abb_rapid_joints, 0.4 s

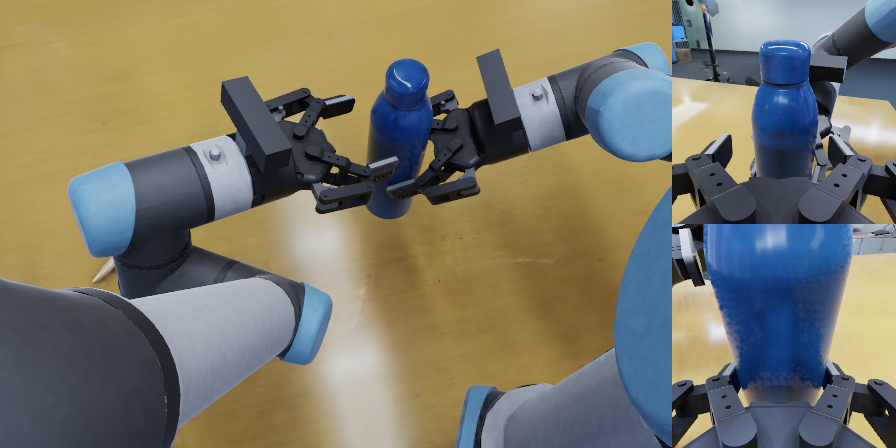R joints -212 -90 130 -91 -33 -134, 428 -116 184, 15 89 -43, 99 -16 -1, 65. L joints -216 -70 133 -225 -129 12, 423 -78 265, 23 -94 -24, -97 -24 0, 85. Camera 75 53 772, 44 -12 -89, -26 -97 0
T_ROB_R: MoveAbsJ [-211.8,-89.7,130.2,-91.2,-33.3,-134.2], vmax, fine, tool0;
T_ROB_R: g_MoveTo 65.2;
T_ROB_L: MoveAbsJ [-215.7,-69.9,133.3,-225.3,-128.9,11.8], vmax, fine, tool0;
T_ROB_L: g_MoveTo 84.7;

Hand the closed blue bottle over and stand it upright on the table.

T_ROB_R: MoveAbsJ [-223.6,-82.8,128.9,-85.9,-41.6,-148.0], vmax, fine, tool0;
T_ROB_R: g_MoveTo 25.2;
T_ROB_L: MoveAbsJ [-206.7,-76.8,138.5,-220.5,-137.3,16.0], vmax, fine, tool0;
T_ROB_L: g_MoveTo 84.8;
